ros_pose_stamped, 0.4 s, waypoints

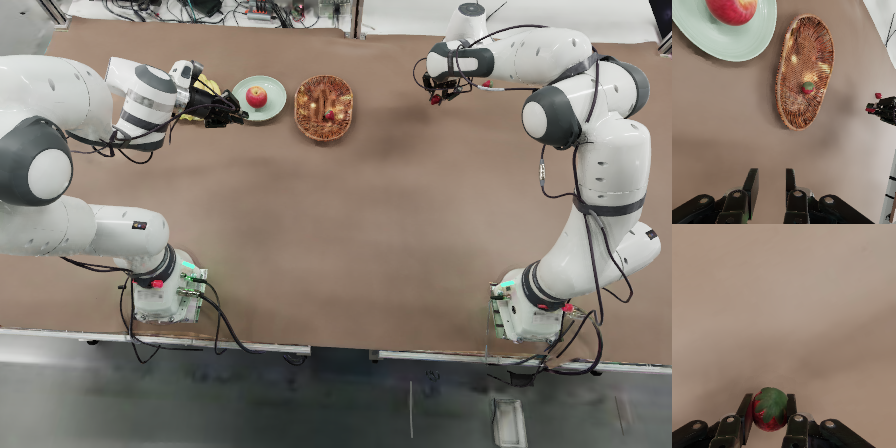R 642 -281 65, 0 1 -100, -44 -90 -1, 28. L 416 327 210, 23 -67 -70, 28 -65 71, 23. Camera -263 25 1120, 37 1 -93, 6 -100 1
right_pose: {position: {x: 0.6415, y: -0.2811, z: 0.0652}, orientation: {x: -0.974, y: 0.228, z: 0.002, w: 0.003}}
right_gripper: {position: 0.0275}
left_pose: {position: {x: 0.4157, y: 0.3273, z: 0.2098}, orientation: {x: 0.906, y: 0.178, z: 0.053, w: 0.380}}
left_gripper: {position: 0.0229}

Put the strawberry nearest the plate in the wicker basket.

right_pose: {position: {x: 0.6363, y: -0.2843, z: 0.0707}, orientation: {x: -0.974, y: 0.225, z: 0.004, w: -0.002}}
right_gripper: {position: 0.0001}
left_pose: {position: {x: 0.4163, y: 0.3266, z: 0.2098}, orientation: {x: 0.906, y: 0.179, z: 0.053, w: 0.381}}
left_gripper: {position: 0.0232}
